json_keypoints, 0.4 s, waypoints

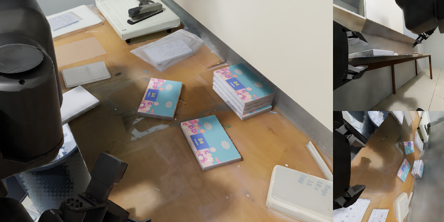R 117 -226 82, 61 35 -71, 49 -87 0, 107. L 50 286 6, 71 -70 2, 5 3 -100, 67. Camera 13 -600 727, 34 65 -68, 89 -46 0
{"right": {"points": [43.4, -268.0, 166.7, 85.8, -171.2, 81.5, 148.3, -281.4, 81.6]}, "left": {"points": [-35.3, 370.5, 4.0, 52.3, 287.5, -37.4, 47.6, 284.6, 49.0]}}

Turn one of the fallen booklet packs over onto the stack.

{"right": {"points": [41.6, -267.9, 166.2, 82.4, -170.8, 80.7, 146.1, -280.2, 80.6]}, "left": {"points": [-30.6, 365.3, 9.5, 54.0, 280.3, -0.9, 54.1, 280.2, 19.1]}}
